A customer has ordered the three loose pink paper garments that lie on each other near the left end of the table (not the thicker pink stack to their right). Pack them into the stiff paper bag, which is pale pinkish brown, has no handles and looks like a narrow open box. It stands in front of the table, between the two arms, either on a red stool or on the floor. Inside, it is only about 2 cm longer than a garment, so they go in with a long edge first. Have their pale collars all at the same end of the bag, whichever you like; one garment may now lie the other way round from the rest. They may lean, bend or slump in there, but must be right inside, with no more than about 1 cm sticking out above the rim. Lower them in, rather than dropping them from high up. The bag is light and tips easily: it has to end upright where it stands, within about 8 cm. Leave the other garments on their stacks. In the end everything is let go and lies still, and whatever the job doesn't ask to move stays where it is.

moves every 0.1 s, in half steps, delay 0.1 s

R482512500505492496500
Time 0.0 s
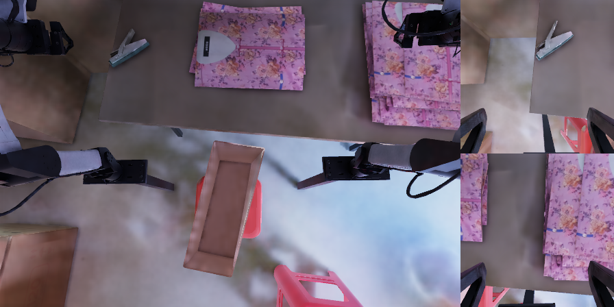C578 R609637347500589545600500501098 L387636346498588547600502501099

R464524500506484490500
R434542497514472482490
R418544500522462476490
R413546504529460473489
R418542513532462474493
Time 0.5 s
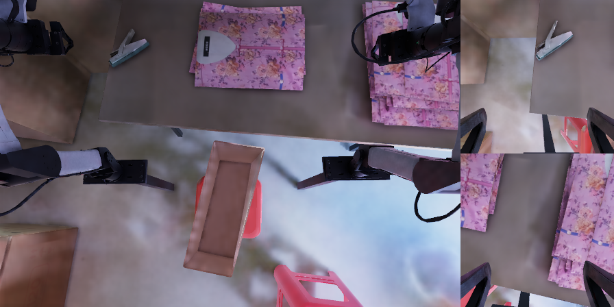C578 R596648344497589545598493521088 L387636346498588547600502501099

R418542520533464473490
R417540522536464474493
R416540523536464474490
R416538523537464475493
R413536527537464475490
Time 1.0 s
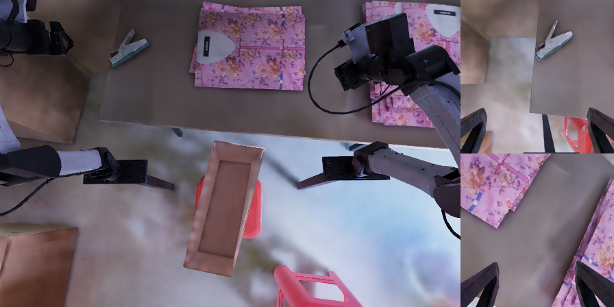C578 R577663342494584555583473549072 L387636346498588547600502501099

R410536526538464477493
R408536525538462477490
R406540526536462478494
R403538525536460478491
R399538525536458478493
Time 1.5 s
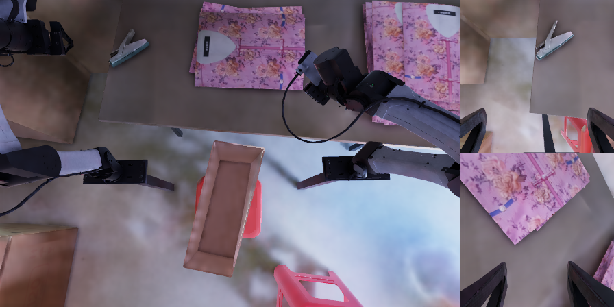C578 R558676342489577563558453567057 L387636346498588547600502501099

R395536522537458480490
R394536520535456481493
R392536519535456481490
R391536518535456481493
R399530516532460484492
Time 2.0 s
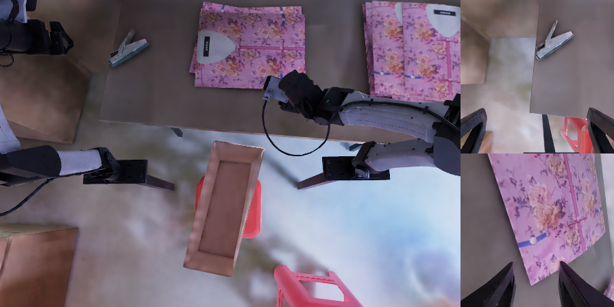C578 R538690343480570568525436573041 L387636346498588547600502501099

R409524515531462487495
R429510514525472492495
R444502514522478496500
R463492511517488498500
R477484511514494502500
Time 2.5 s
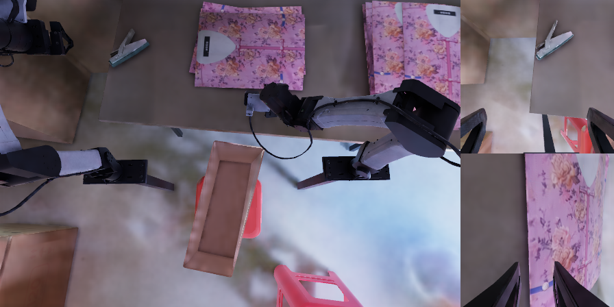C578 R525699343472565570502427569033 L387636346498588547600502501099

R486484509510498502500
R490486507508500503500
R492488506505500502500
R494490505
R494492505
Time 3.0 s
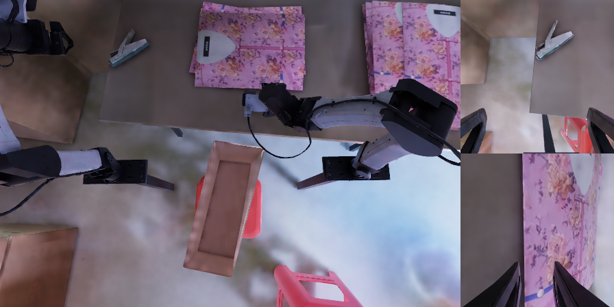C578 R523698344470563572501425566033 L387636346498588547600502501099

R495492503
R495494503
R496496502
R496496502
R496496502
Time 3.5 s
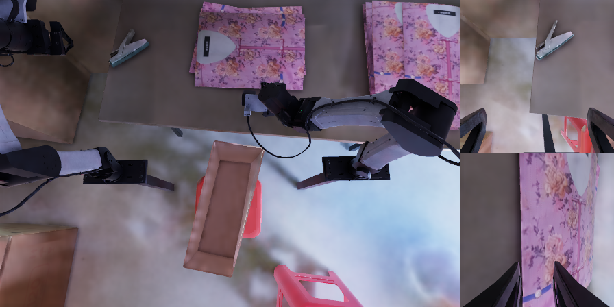C578 R523697344470562573501424565033 L387636346498588547600502501099

hold
hold
hold
hold
R501516506
R500528513501502502500
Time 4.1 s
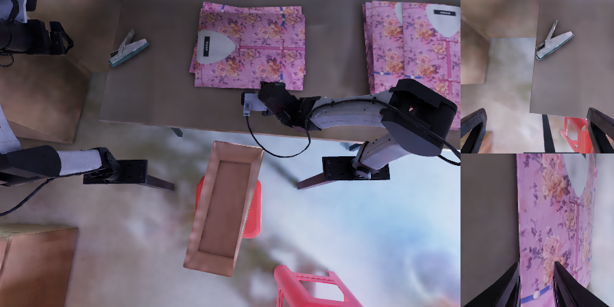C578 R522696345469561573502424565033 L387636346498588547600502501099

R498540519
R499540521
R503532521
R506526517
R506522513
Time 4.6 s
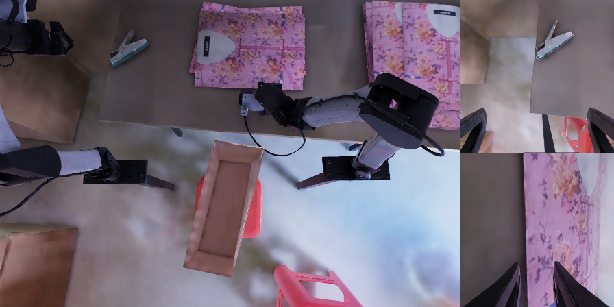C578 R521703348470561574502423564033 L387636346498588547600502501099

R507524510
R508528507
R510528506
R511524513
R511518519
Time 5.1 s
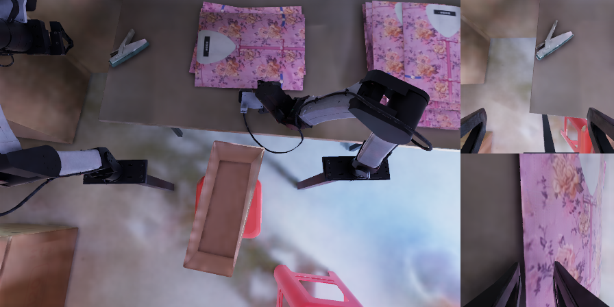C578 R521706351470560574503423563033 L387636346498588547600502501099

R509512522
R505510520
R502510513496494500500
R501510506496494500500
R502508504496496500481
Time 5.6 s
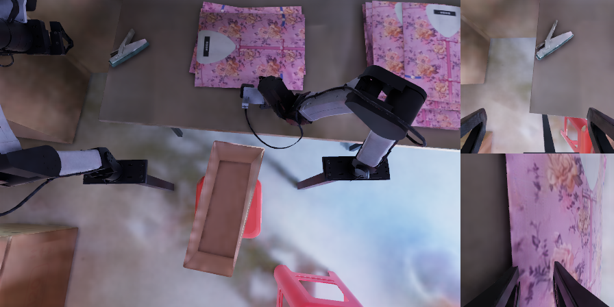C578 R522706355470559575504423563033 L387636346498588547600502501099

R502506504496496500481
R502508504496498500476
R505516502495498498483
R512522492489496496488
R517532481485494492492
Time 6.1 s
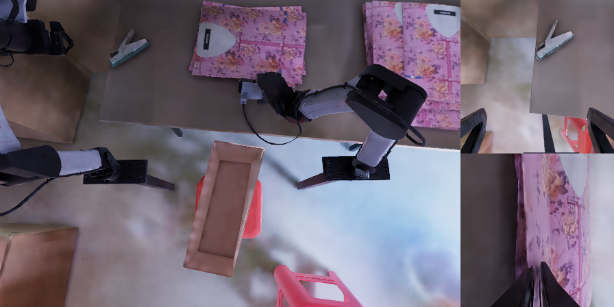C578 R520702359468554578508419558008 L387636346498588547600502501099

R518524478481494489494
R519512480481494489494
R517492481480494490495
R517476481480492490495
R517442485480492490496
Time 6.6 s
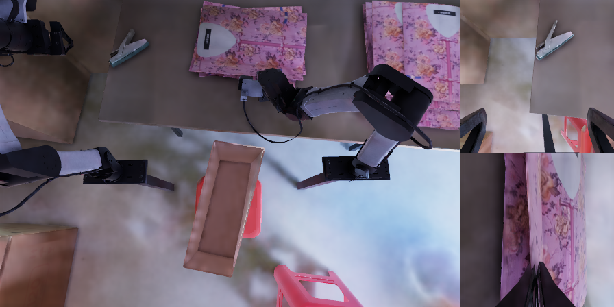C578 R520698359468555577506420560005 L387636346498588547600502501099

R515410490481492494496
R512384492482492495496
R511376490484490494496
R507388479483490493496
R508400467480488490496
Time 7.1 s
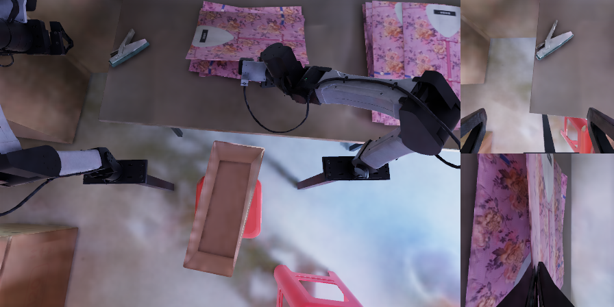C578 R519676360465559573504423564004 L387636346498588547600502501099

R500408449472484489496
R494404436468482489496
R484402417463478489496
R476410400462476490496
R474428392457476485496
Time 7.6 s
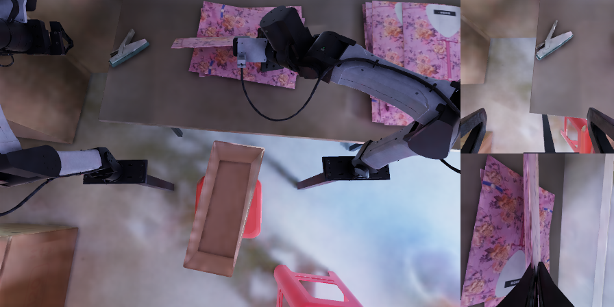C578 R513649355460565564498429570004 L387636346498588547600502501099

R475448390454478483496
R481464398455480480496
R489470405457484481496
R504486422464488482496
R511498437469492482496
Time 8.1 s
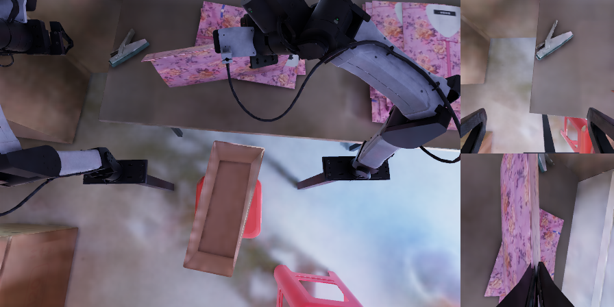C578 R502630340453575547486441580004 L387636346498588547600502501099

R520518455474494484496
R520524468480498485496
R519526475485498487496
R514520482488498493496
R508512485489498496496
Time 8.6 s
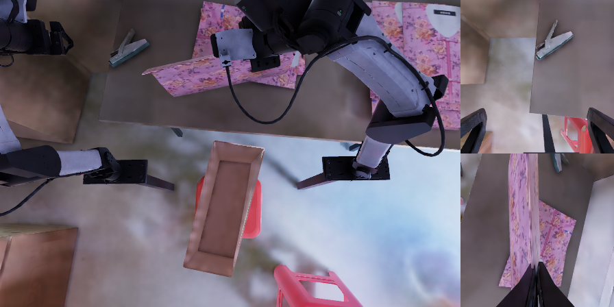C578 R504629335457581539481449584004 L387636346498588547600502501099

R506510486492498497496
R505508488493500499496
R504506494
R502504495
R503502496
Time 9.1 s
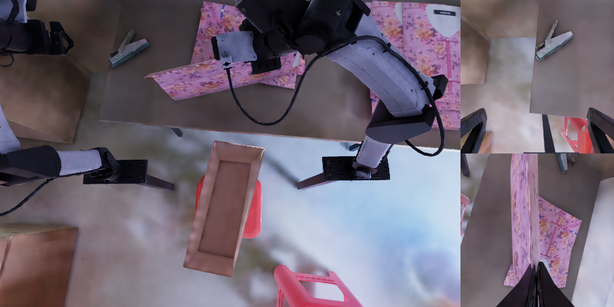C578 R504630333457583536480452586004 L387636346498588547600502501099

hold
R502496499
R503496501
R503496501
R502496499
R502494499
R503492501
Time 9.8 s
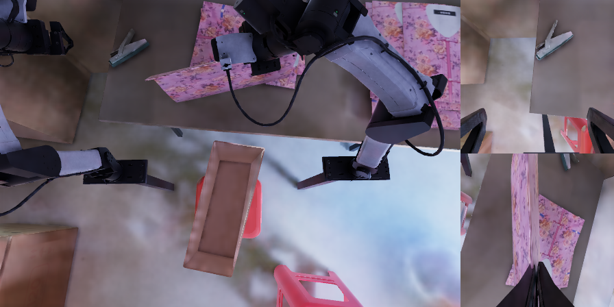C578 R504632333458584535480454586004 L387636346498588547600502501099

R502492499
R500488478501490502496
R499486456500480504496
R496482419496462506496
R492478393495450507496
R488472379495442512496
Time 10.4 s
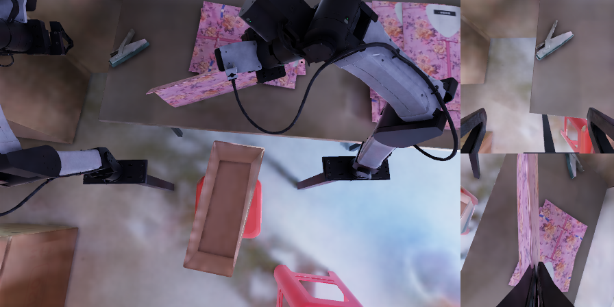C578 R505630325454583530472454585004 L387636346498588547600502501099

R485474374494438510496
R488484375494438510496
R490490374493438508496
R494500374493438508496
R495498376494438510496
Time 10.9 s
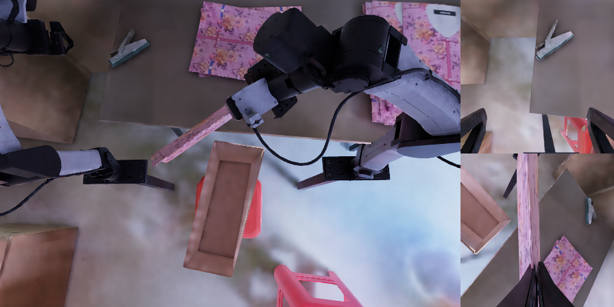C578 R505625300442581506446455571004 L387636346498588547600502501099

R498502377494440510496
R498502377493440512496
R500508376493440512496
R500510377493440512496
R499508387493446512496
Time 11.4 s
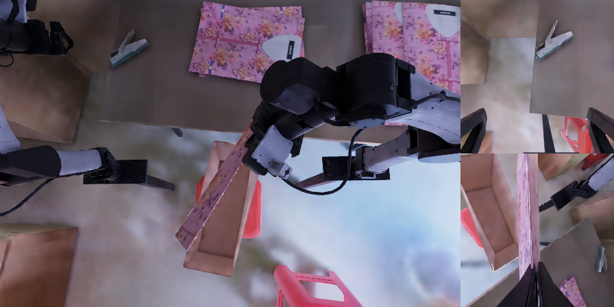C578 R507627275441579480424456549004 L387636346498588547600502501099

R497506399493452512496
R494502423493462512496
R493500441494470510496
R492496466495480509496
R492496479496488506496
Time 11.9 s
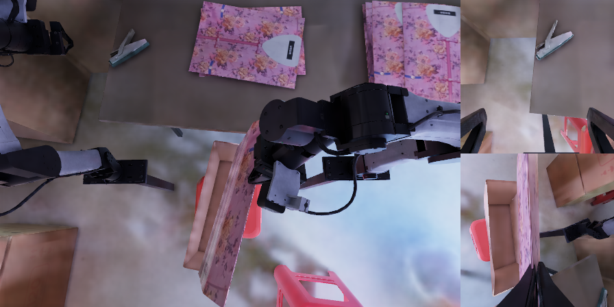C578 R508629259445575463417454530004 L387636346498588547600502501099

R492498488497492504496
R493498490497494504496
R494500492499494503496
R494500492499494503496
R495500494
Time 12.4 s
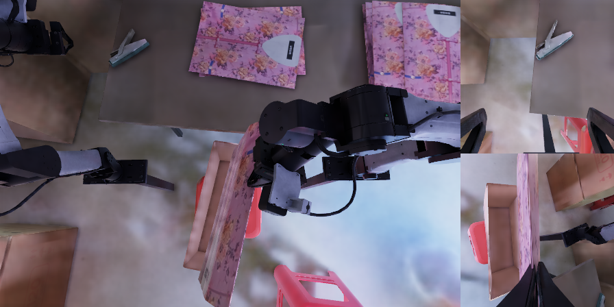C578 R508628258445574462417452528004 L387636346498588547600502501099

R496502495
R496504497
R496504497
R497504499
R497506499
